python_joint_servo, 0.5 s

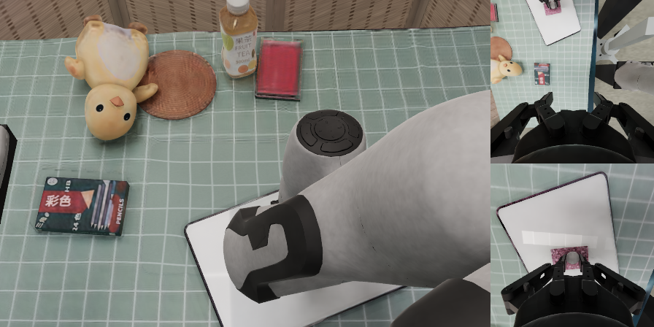R joints 28 18 -8 -144 9 161 52, 432 -101 29, -1 1 -100, -100 -9 1, 26. L joints 0 -41 1 -154 0 113 45, 327 255 310, 0 -1 -100, -100 -1 0, 85. Camera 103 -13 867, 50 0 -87, -1 -100 0
right.servo_j([0.483, 0.307, -0.134, -2.520, 0.162, 2.812, 0.903])
right.gripper.move(0.026)
left.servo_j([0.002, -0.720, 0.018, -2.691, -0.002, 1.973, 0.793])
left.gripper.move(0.085)

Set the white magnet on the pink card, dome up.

right.servo_j([0.474, 0.322, -0.120, -2.494, 0.175, 2.794, 0.906])
right.gripper.move(0.014)
